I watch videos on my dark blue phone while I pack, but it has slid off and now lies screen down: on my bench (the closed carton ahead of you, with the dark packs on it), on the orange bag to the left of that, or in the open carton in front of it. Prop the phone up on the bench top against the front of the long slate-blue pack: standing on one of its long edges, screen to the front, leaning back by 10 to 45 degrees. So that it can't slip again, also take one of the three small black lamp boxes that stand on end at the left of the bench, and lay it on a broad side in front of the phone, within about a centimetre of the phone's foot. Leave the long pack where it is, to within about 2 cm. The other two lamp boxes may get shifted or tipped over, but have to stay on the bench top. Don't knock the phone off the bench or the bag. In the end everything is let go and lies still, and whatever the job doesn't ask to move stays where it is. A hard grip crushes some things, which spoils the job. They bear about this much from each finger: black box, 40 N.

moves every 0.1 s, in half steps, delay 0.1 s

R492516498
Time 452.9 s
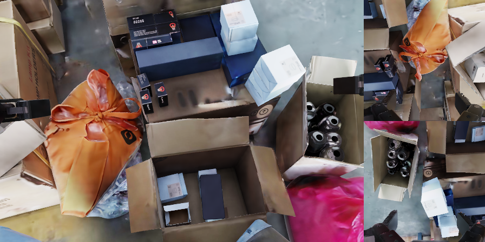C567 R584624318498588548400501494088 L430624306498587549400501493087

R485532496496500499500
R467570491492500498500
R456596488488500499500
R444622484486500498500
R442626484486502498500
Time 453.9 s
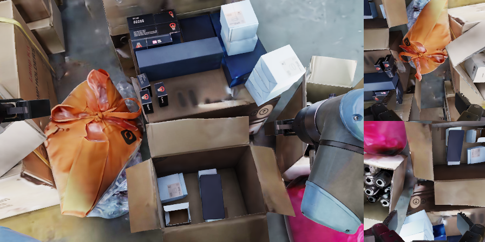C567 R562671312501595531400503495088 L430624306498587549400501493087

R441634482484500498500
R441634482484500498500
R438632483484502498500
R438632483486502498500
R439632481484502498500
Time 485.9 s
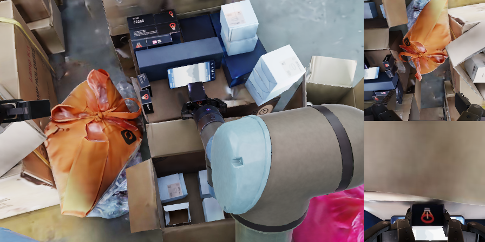C567 R515716360485560578402500481044 L430625306498587549400501493087

R500506500
R500506500
R500506500
R500500500
R500500500
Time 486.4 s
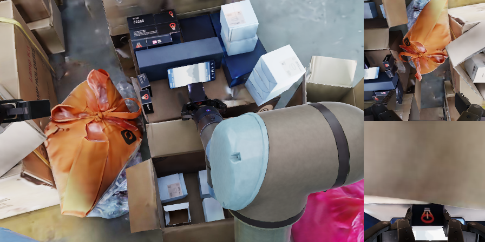C567 R515717360485560579402500481044 L430625306498587549400501493087

hold
hold
R499500504
R498500508
R497500512
R497502512
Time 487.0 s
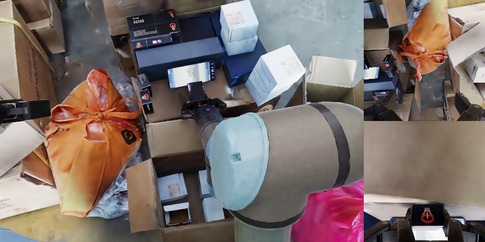C567 R515716361485560579402500481044 L430625306498587549400501493087

R498502508
hold
hold
hold
R500500500500500500526
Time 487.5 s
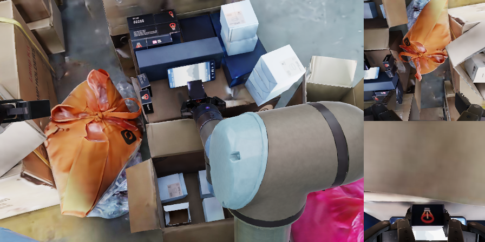C567 R515717362485560578402500481044 L430625306498587549400501493087

R500500500500500500526
R501498498500500500526
R501496498500500500521
R503484488500500500507
R504470478
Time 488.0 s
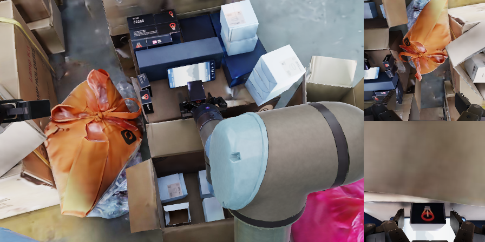C567 R515716362485560578402500481070 L430625306498587549400501493087

R508444463
R509426453
R512404443
R512396441
R512396443
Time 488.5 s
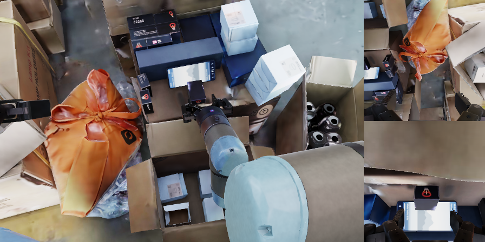C567 R517699351485560578402500481070 L430625306498587549400501493087

R511404447
R509430461
R507450473
R503480488
R502490494
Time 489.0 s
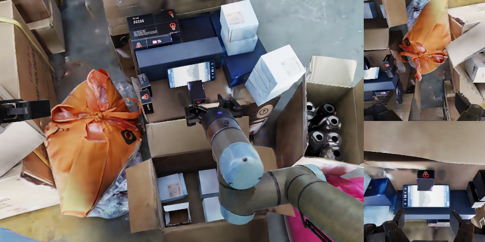C567 R518684343485560578402500481070 L430625306498587549400501493087

hold
hold
hold
hold
hold
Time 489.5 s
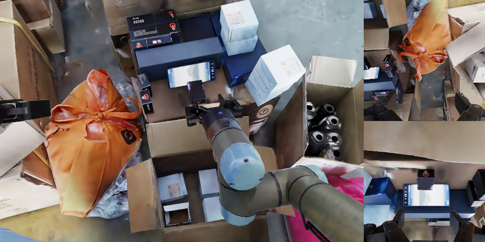C567 R518684343485560578402500481070 L430625306498587549400501493087

hold
hold
hold
hold
hold
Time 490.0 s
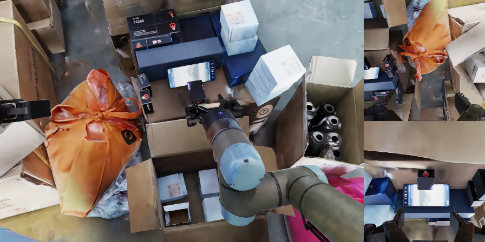C567 R518684343485560578402500481070 L430625306498587549400501493087

hold
hold
hold
hold
hold
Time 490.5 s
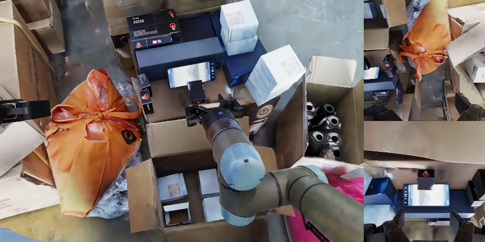C567 R518684343485560578402500481070 L430625306498587549400501493087

done
